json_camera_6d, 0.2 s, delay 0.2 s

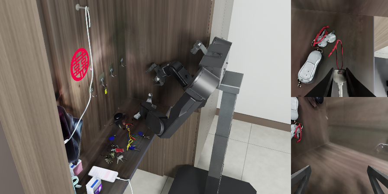R 37 -130 2113, -73 33 60, -56 -78 -26, 99. L 25 99 2123, 12 24 96, 97 16 -16, 21. Camera 1355, 0 -83 -56
{"right": {"position": [0.037, -0.130, 2.113], "rotation": [-0.389, 0.527, -0.755, -0.564, -0.784, -0.257], "gripper": 0.099}, "left": {"position": [0.025, 0.099, 2.123], "rotation": [0.189, -0.959, 0.211, 0.974, 0.156, -0.164], "gripper": 0.021}}

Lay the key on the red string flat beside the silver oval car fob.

{"right": {"position": [0.038, -0.128, 2.113], "rotation": [-0.389, 0.527, -0.755, -0.564, -0.785, -0.257], "gripper": 0.099}, "left": {"position": [0.051, 0.108, 2.160], "rotation": [0.283, -0.919, 0.275, 0.937, 0.204, -0.283], "gripper": 0.000}}
